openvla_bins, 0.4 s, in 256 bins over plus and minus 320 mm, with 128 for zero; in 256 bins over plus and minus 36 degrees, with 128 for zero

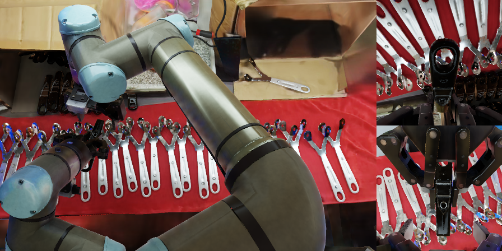R -242 -7 803, -12 62 77, -98 -21 1, 88. L -251 31 786, 6 -27 96, -98 -22 0, 27. Camera 892, 0 -36 -93

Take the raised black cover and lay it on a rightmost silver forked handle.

128 128 128 128 128 128 129 128 128 128 128 128 128 0
